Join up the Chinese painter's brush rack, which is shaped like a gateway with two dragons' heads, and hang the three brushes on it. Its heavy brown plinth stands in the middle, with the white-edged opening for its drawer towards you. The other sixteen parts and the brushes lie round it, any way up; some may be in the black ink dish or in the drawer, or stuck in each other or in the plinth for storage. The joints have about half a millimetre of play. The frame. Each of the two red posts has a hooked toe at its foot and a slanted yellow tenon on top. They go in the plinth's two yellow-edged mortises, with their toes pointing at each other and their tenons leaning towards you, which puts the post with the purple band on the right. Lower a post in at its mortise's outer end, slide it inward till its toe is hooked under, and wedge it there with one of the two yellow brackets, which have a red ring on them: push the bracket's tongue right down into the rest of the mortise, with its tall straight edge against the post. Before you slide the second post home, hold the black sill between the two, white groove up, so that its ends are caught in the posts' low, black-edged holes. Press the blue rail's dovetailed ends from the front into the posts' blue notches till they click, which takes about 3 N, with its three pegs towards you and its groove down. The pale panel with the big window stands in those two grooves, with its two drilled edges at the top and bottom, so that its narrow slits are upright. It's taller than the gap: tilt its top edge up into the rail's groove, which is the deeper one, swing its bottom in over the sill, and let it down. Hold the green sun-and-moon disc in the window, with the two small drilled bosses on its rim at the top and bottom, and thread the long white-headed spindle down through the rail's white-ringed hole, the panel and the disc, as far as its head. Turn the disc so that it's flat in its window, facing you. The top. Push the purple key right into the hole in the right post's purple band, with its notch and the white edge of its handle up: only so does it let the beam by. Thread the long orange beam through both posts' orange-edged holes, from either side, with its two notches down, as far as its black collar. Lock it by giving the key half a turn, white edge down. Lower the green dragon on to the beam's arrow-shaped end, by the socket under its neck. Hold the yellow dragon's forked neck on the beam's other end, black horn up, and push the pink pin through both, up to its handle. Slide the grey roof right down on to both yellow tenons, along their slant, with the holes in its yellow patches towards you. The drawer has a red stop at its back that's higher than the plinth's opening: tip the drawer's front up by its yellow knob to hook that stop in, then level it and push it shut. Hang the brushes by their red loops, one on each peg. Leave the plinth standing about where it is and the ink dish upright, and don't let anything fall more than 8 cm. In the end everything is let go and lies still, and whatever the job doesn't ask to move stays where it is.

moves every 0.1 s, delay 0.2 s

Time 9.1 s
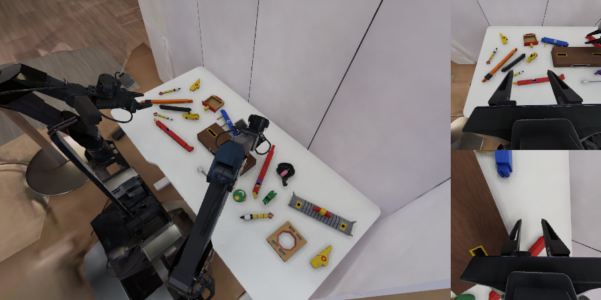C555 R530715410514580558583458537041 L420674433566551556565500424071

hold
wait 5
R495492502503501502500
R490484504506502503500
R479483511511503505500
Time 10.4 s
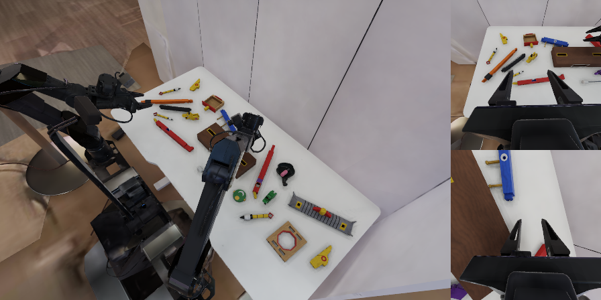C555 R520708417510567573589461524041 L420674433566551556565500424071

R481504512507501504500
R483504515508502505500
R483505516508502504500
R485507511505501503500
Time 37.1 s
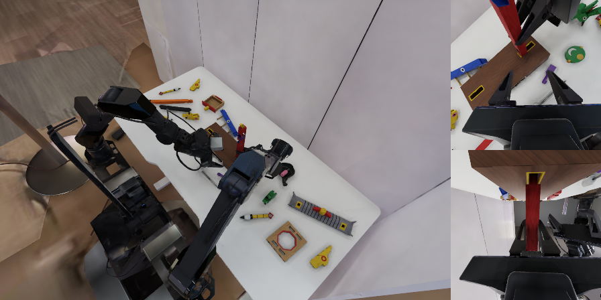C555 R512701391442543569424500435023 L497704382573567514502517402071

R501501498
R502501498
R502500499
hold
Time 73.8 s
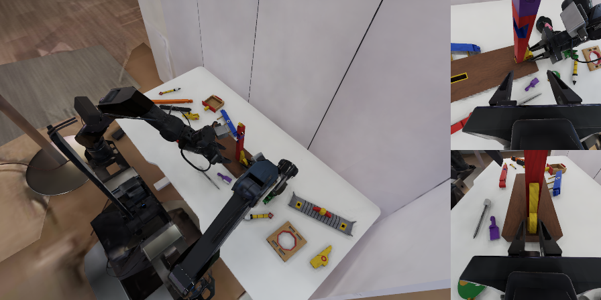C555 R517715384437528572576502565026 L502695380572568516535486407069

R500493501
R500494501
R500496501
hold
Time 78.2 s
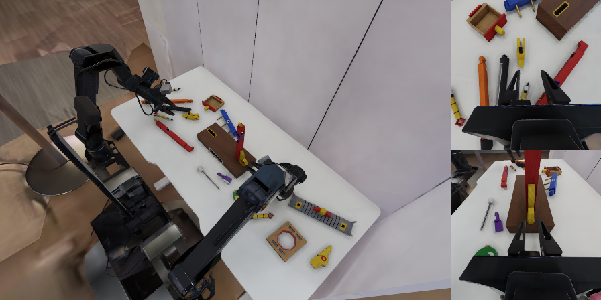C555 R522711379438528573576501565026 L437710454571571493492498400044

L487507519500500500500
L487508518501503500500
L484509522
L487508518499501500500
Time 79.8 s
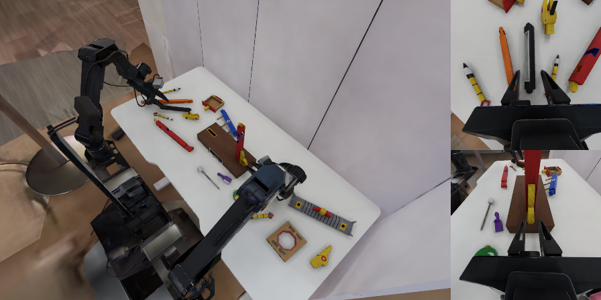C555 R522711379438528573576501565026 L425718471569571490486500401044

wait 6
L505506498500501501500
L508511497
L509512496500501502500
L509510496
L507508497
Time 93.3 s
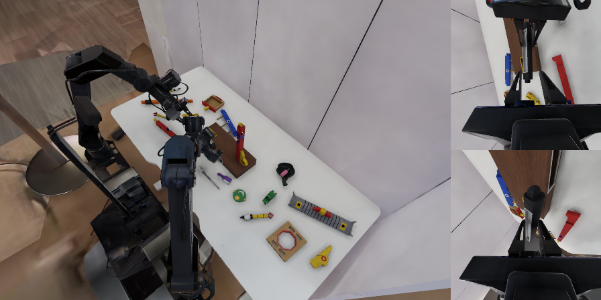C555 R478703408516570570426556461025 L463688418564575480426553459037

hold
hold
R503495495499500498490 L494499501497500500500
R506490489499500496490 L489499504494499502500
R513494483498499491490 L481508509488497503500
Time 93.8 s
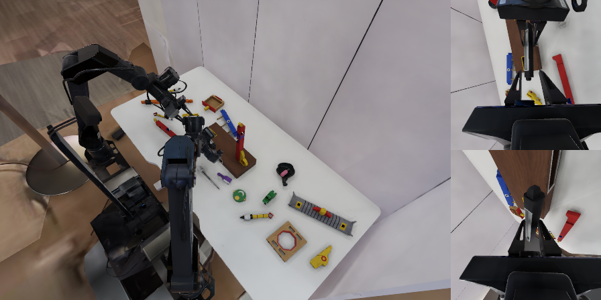C555 R479703408516570570427556461025 L462688418564574479426553459037

R518500481498498487490 L476517511483496503500
R525513481496499485490 L474524512483495504500
R528520482495500485490 L475528511483495505500
R521517488497500491490 L482520507488496503500
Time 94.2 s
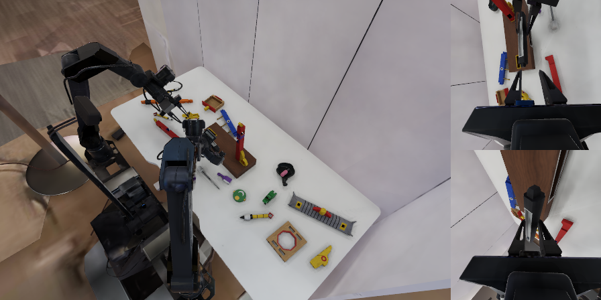C555 R484703401526569568439566457025 L455692421563570467426542447037

R519515496498500495490 L481522508487496504500
R521512503499500495490 L479526507484497503500
R515507503499500497490 L475533509481495505500
R507503501 L476534507481495506500
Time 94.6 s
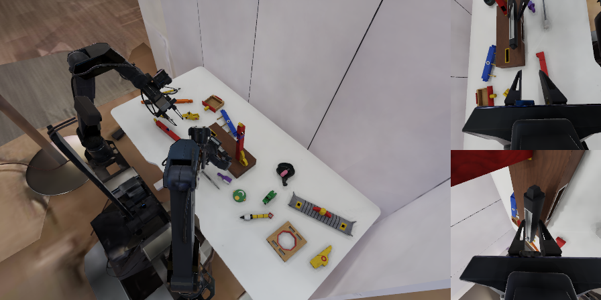C555 R492709399533567566447571454025 L448699424563564457427529438037

R502500501 L484523504487496504500
R501498502 L488519503490497503500
R501498502 L490517502490498502500
R501498501 L491518503490498502500
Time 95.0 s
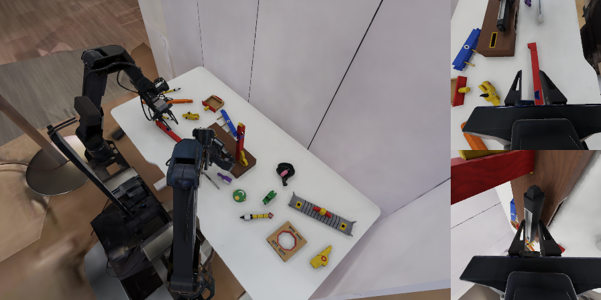C555 R494710399534568565447571453025 L441709426562558448429514431037

L493516502492498502500
L495510502495498501500
L497508500496499501500
L499508498496499501500
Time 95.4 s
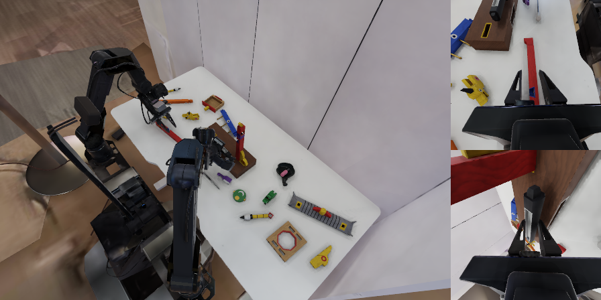C555 R494710399534568566447571454025 L438714427562554443431505428037

L499508497496499501500
L499508497496499501500
L499508496496499502500
L499507497497500501500
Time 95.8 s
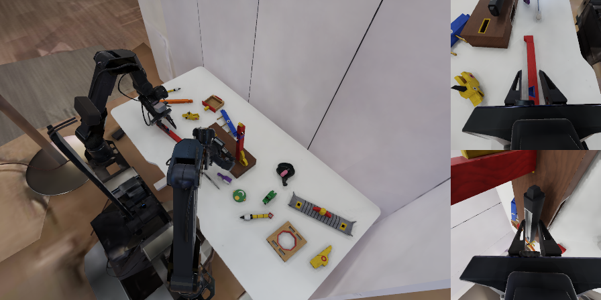C555 R494710399534567566447571454025 L438717426563552442431502427037

L499504497
L499502498
hold
hold
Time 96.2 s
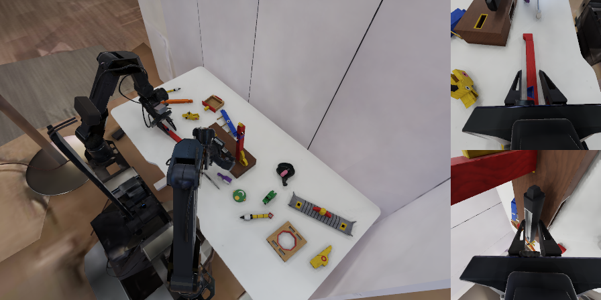C555 R494710399534567566447571454025 L438719426562551441432499427037

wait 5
L504504495
L507507491
L507508489
L506506490
L506505493
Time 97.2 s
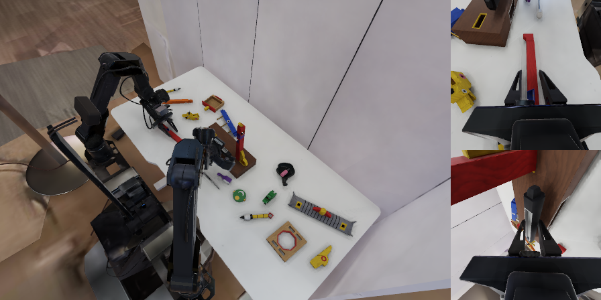C555 R494710399534567566447571454025 L440721424563551441432500427037

L505504494
L505505494
L504505494
L504505495
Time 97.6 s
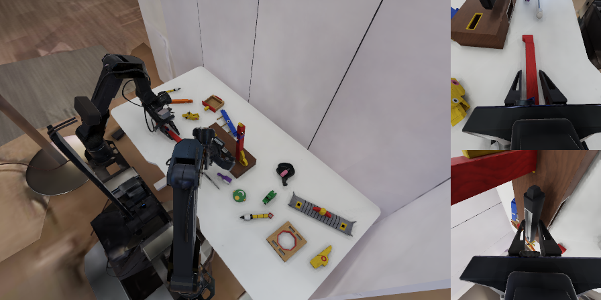C555 R494710399534567566447571454025 L442722422563551441432500427037

L503503496500500501500
L502502498500500501463
L501501499500500501463
L500501500500499501477
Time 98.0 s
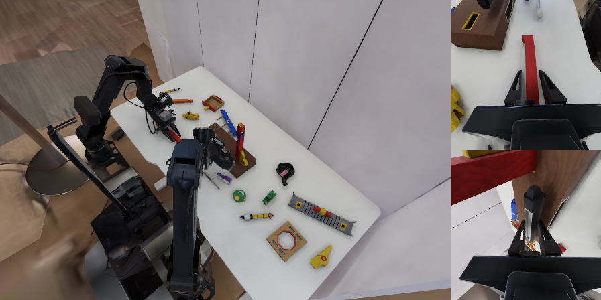C555 R494710399534567566447571454025 L443723420563550441431500427024

L500500500500499501481
L500500500500500501481
L500500500500500501481
hold
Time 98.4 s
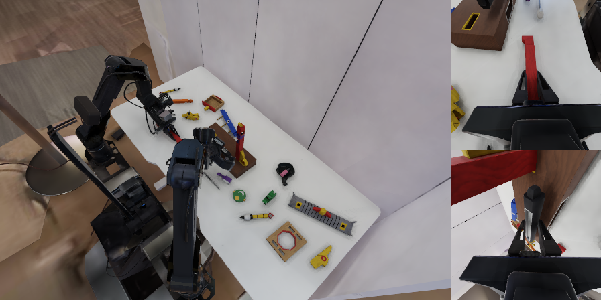C555 R494710399534567566447571454025 L443723420563550441432499427020

hold
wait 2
L501486502
L501472503501500500490
L504464512506504497490
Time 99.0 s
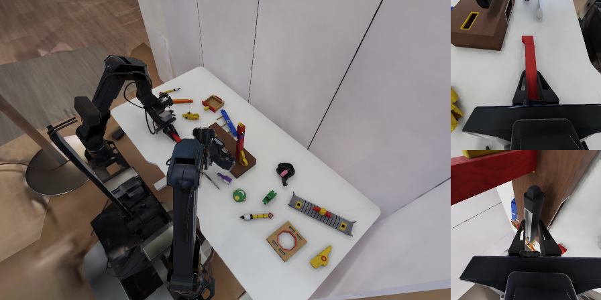C555 R494710399534567566447571454025 L443723420562552440432497427020

L507465521510507496490
L509471526513508497490
L510475527515509497490
L510478524515511498490
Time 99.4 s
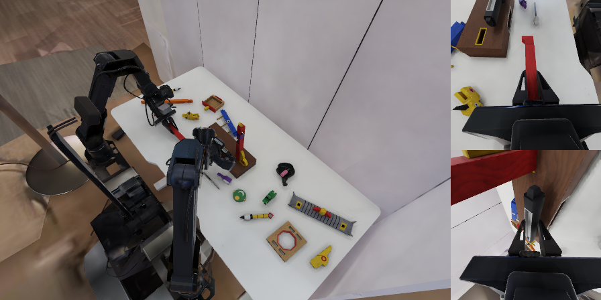C555 R494710399534567566447571454025 L444712425556558441426505433020

L511481522514511498490
L512483519514511498490
L512485518515511498490
L512487515514512498490
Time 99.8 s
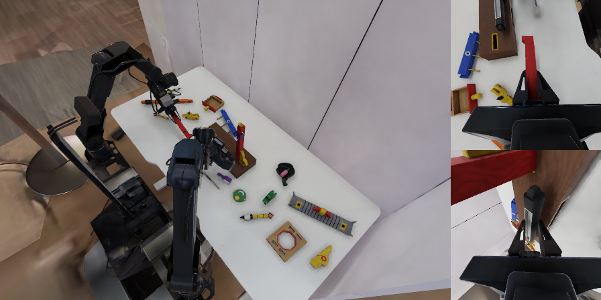C555 R494710399534567566447571454025 L447705433548570447416518448020

L512487514514512497490
L513488512514511498490
L513488510515511498490
L514488508515512497490
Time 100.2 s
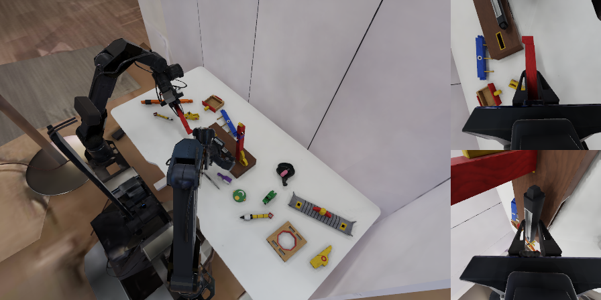C555 R494710399534567566447571454025 L450701439541580455410528467020

L513489507514512498490
L514489505514512498490
L515490504514512498490
L515490502514512498490
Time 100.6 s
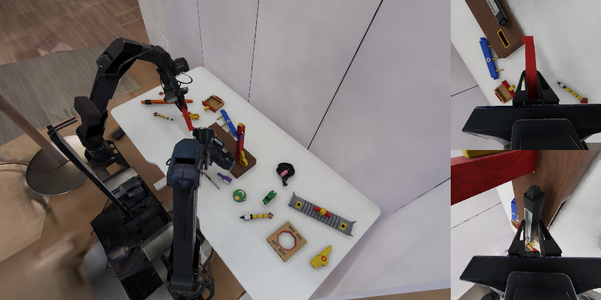C555 R494710399534567566447571454025 L455697442535588467406533489020

L515491501514512498490
L515491499514512498490
L515491498514512498490
L516490496515512498490
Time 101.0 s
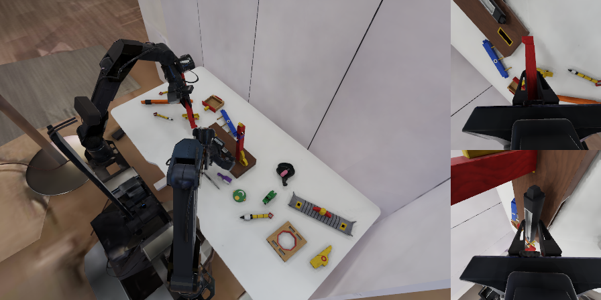C555 R494710399534567566447571454025 L460694443531593480406534511020

L517490496515512497490
L518490493514512497490
L517489493514512497490
L518490491515513497490
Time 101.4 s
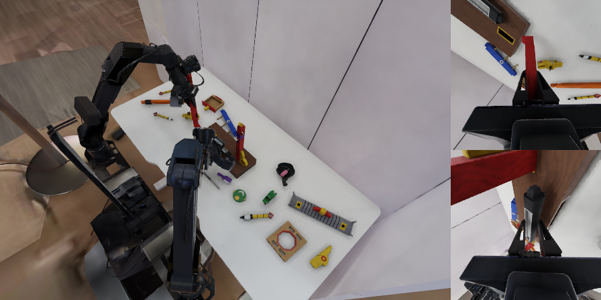C555 R494710399534567566447571454025 L465693442529595495410529532020

L518490489515512498490
L517492486514512498490
L518493485514513498490
L518494484514513498490
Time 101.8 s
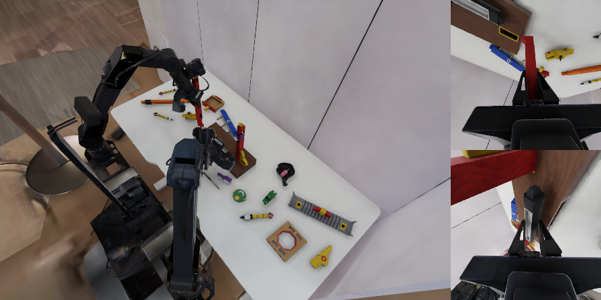C555 R494710399534567566447571454025 L471690439531594511417521551020

L517496481514512499490
L515498481512511499490
L513499482509509499490
L510499487507507500490
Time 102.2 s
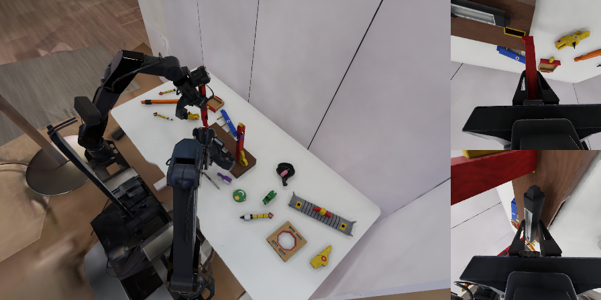C555 R494710399534567566447571454025 L478689433535591525426510567020

L508500490506506500490
L507502492504505500490
L506503493503504499490
L505504494503503500490
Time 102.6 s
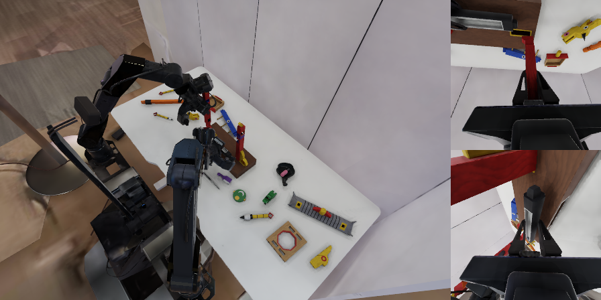C555 R494710399534567566447571454025 L481688429537588530431504573020

L504504494503503500490
L505503493503504500490
L504503495502503500490
L502502497
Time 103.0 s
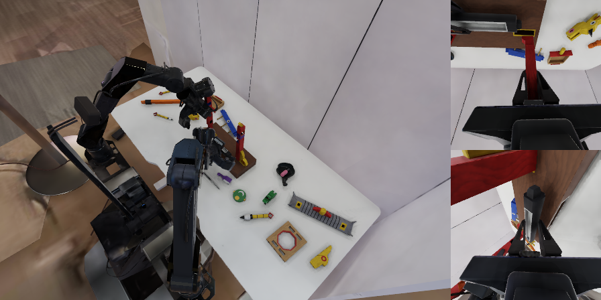C555 R494710399534567566447571454025 L482689427538586533434501575020

hold
hold
hold
hold
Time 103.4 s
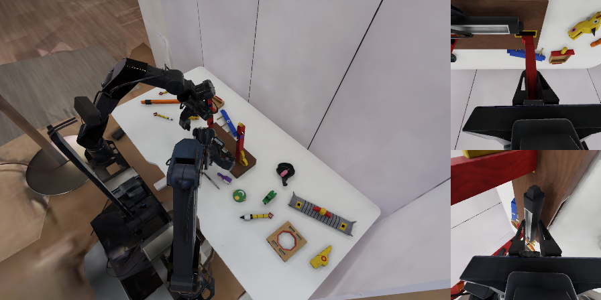C555 R494710399534567566447571454025 L483690426538586533435500576020

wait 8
L500501500
L499502500
L499503500
L498504500
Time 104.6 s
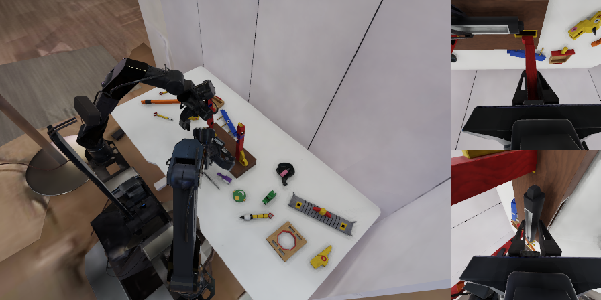C555 R494710399534567566447571454025 L483690426538586533435500576020

L499502499
hold
L501498500
L500498500
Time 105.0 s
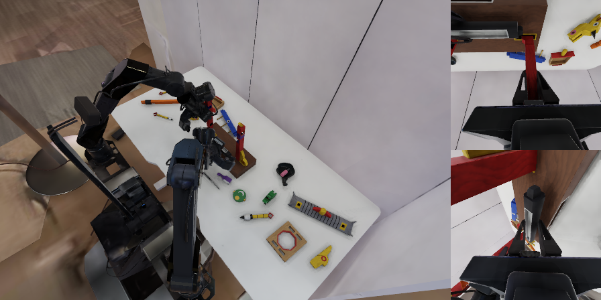C555 R494710399534567566447571454025 L482692426538586533435499576020

hold
L500498500
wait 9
L500501500499500499490
L500503500
L499506500
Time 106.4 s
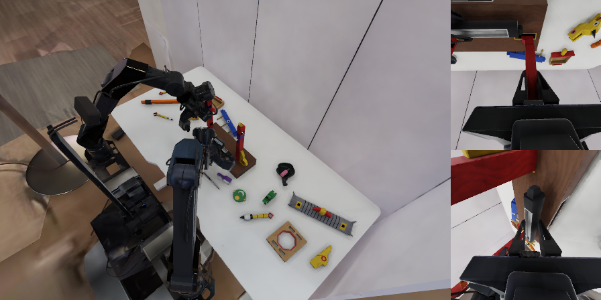C555 R494710399534567566447571454025 L482691426539586533435500576020

L500508500
L500509500
L500507500
L500505500
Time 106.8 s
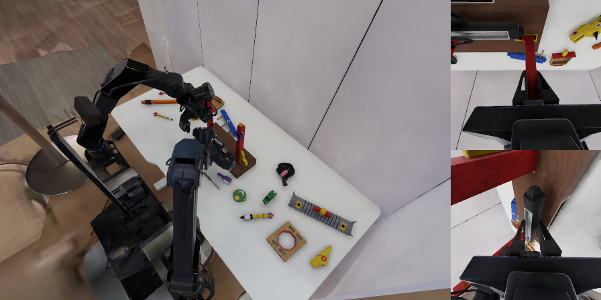C555 R494710399534567566447571454025 L482693426540586533435501576020

L500504500
L500504500
L500504500
L500504500
L500504500
L500504500
L500504500
L500504500
L500503500
L500503500
L500503500
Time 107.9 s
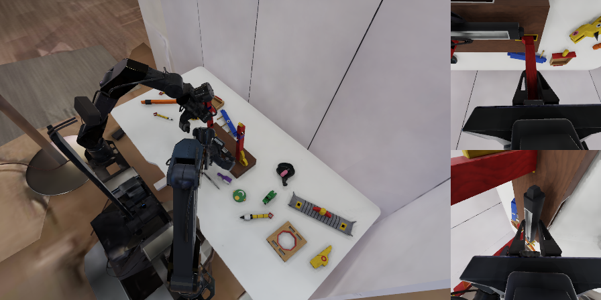C555 R494710399534567566447571454025 L482693426540586533435501576020

L500503500
L500503500
L500503500
L500503500
L500503500
L500496500
L501489500500500499490
L500488501
L499486500
L499488500
L499488500
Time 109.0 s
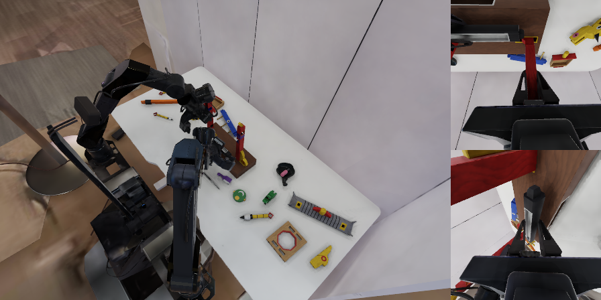C555 R494710399534567566447571454025 L483694426539586532435501576020

L499489500
L500489500
L500491500
L501495500
